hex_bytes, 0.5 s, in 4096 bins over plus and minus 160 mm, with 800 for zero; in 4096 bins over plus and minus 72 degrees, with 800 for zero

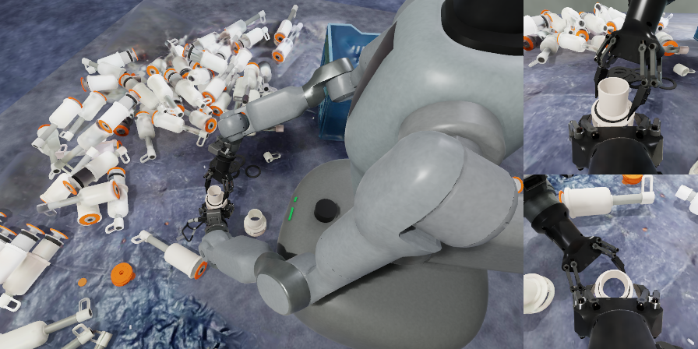R -172 980 603, -28 88 -38, -81 0 58, 76. L -170 1012 602, -14 53 84, 99 0 17, 80. Camera 1028, 0 81 58, 100 0 0

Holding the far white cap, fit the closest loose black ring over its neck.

8607F66B48017FC8023577FA8117FD7FC803800002
